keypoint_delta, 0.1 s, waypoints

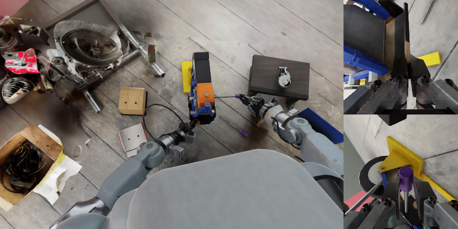R 324 1064 350, -56 52 64, 3 79 -62, 17. L 114 1083 236, 64 52 56, 4 71 -70, 4. Camera 1203, 0 97 24, 100 0 0

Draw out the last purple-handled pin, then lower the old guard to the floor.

R515500503502513491502487513 L500499501500497502501503496
